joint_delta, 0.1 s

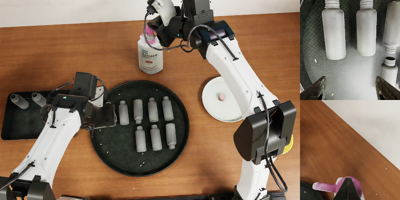R joints 18 117 112 -31 -29 -19, 514 2 276, 53 68 -51, 79 -61 0, 0. L joints -10 86 58 -51 11 -14, 281 164 101, 15 -23 -96, 2 -97 24, 54. Camera 24 20 891, 37 0 -93, -5 -100 -2

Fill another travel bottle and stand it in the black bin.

R500500500500500500501 L367648630385468362495
